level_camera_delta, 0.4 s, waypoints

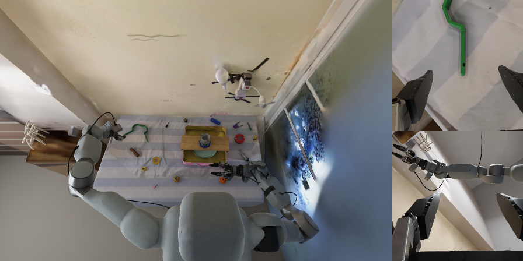R 74 1104 276, -98 -20 0, 11 -53 -84, 66. L -542 1223 565, 14 91 40, 62 23 -75, 71. Camera 1293, -1 90 43, 100 1 0

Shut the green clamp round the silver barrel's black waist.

R500500500500500500501 L493506501500499500501
